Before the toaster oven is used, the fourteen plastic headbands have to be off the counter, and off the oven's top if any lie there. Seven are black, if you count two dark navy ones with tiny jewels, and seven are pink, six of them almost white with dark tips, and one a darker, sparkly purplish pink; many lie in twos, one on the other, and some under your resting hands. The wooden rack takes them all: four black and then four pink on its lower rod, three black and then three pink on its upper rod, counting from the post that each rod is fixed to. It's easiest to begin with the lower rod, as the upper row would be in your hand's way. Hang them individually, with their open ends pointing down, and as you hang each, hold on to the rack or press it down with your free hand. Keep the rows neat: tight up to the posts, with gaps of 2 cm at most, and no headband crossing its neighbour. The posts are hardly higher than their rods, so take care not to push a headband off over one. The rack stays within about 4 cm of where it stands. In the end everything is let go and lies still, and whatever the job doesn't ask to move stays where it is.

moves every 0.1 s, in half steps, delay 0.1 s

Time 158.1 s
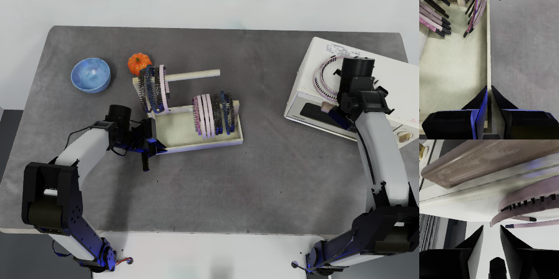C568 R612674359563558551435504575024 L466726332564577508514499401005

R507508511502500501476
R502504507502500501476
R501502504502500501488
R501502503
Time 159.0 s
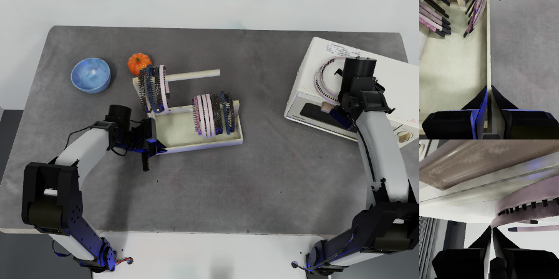C568 R614675360563558552434504575001 L466726332564577508514499401005

R499466491
R500460481
R500456475
R499468477
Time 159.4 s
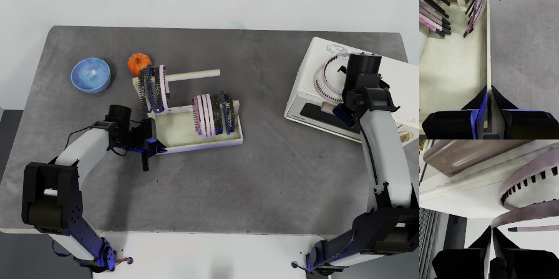C568 R614669359563558552434504575001 L466726332564577508514499401005

R500478481
R501490490 L498504499
R501494496
R501496498
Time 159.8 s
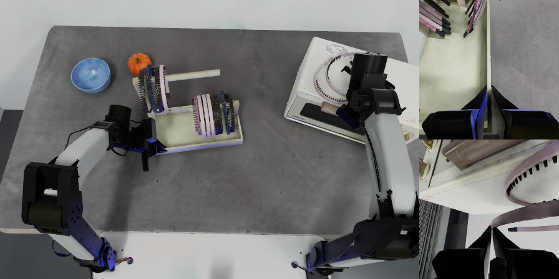C568 R614666356563558552434504575001 L466726332564577508514499401005

R499496497
R501496498
R501496498
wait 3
L498504499
hold
L498504499
R487500500501500504499
R476502503502498507499
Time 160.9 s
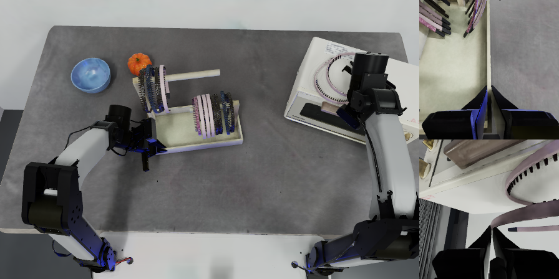C568 R614666356563558552434503575001 L466726332564577508514499401005

R444506503504496518499
R422510501505494529499 L498504499
R391514499506494540499
R373516496505494548499 L498504499
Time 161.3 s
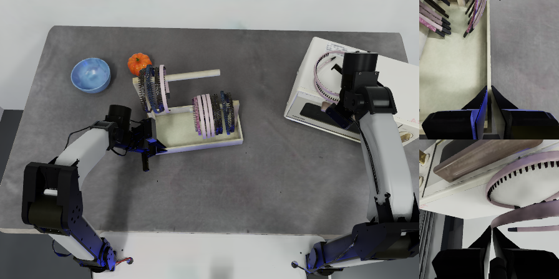C568 R602666356553564556432493573001 L466726332564577508514499401005

R362518496504496552499
R364520497501498553499
R375522496501500549499
R384522495497500546499
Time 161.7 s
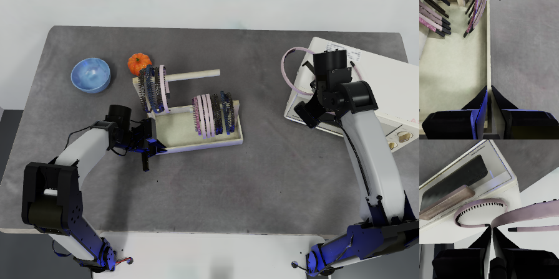C568 R580667356533574559433473570001 L466726332564577508514499401005

R384524495495500547499
R377526497494502549499
R367530496491502552499
R360530496489502553499 L498504499
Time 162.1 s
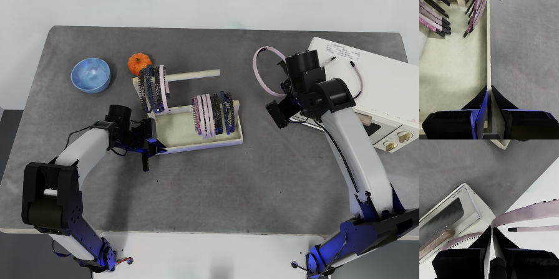C568 R555671355507581558444455570001 L466726332564577508514499401005

R358530495488504555499
R358528497486504554499
R359526499484504554499
R361524498484504554499
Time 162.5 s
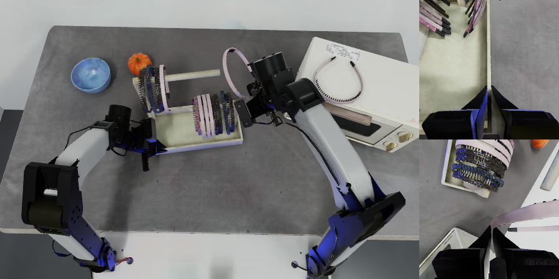C568 R533676354484584552458446573001 L466726332564577508514499401005

R368514490485504550499
R375504482489502547499
R386502475489500540499
R395502473490500537499
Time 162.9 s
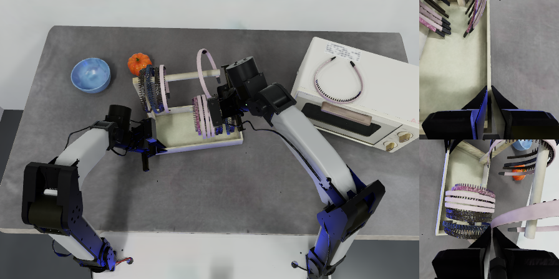C568 R506679351458579545477442578001 L466726332564577508514499401005

R405518477483500532499
R411532481477500530499
R422552489470500526499
R428562495467498523499
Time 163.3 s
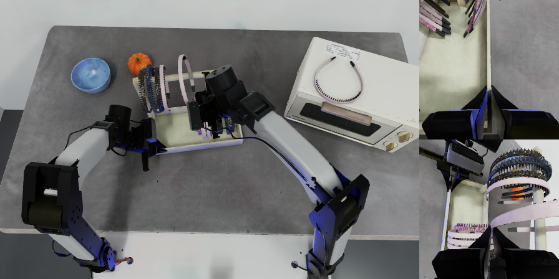C568 R489682347444574537487447584001 L466726332564577508514499401005

R438566496466498518499
R444560496470498515499
R456542494479500512499
R464530494487500508499
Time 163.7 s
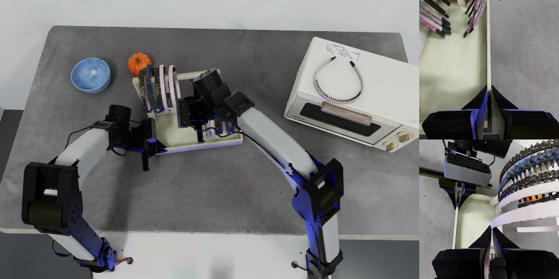C568 R480693347437574524490462592001 L466726332564577508514499401005

R478514497494500504499
R488508498
R492504497
R492504497
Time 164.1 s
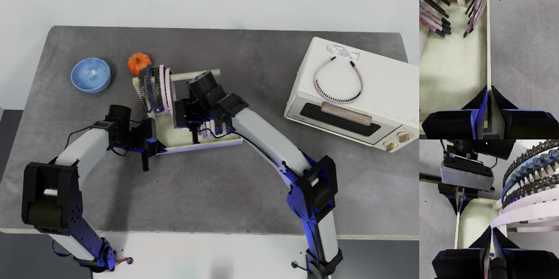C568 R477696346435573521491466593001 L466726332564577508514499401005

R492504497
R494504500
R496504501
R496504499
hold
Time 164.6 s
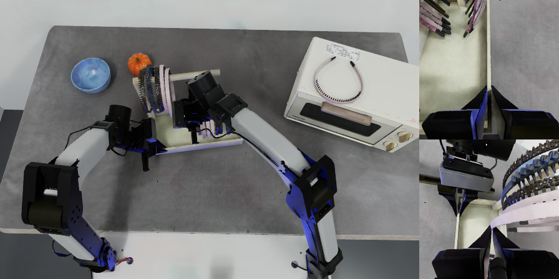C568 R476697346435573521491466594001 L466726332564577508514499401005

hold
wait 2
R503502497
R508502496
R508502496498500499539
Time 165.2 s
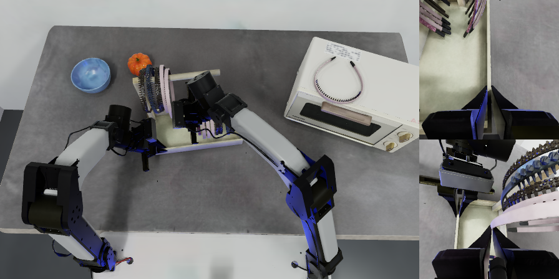C568 R476697346434573521492465593001 L466726332564577508514499401005

R508502494498500499539
R505500497500500500529
R504494501502500501509
R503490503
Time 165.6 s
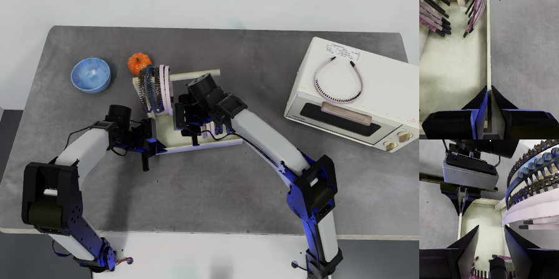C568 R476698345435573519491467594038 L466726332564577508514499401005

R503492503
R503494503
R508490501
R514484496 L498504499
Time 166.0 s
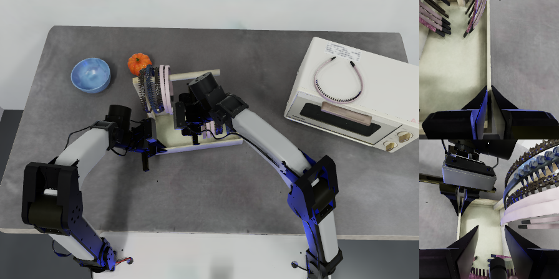C568 R477697346434573520492466594039 L466726332564577508514499401005

R522476492
R527474490
R541462497493510502500
R554452503488520504500
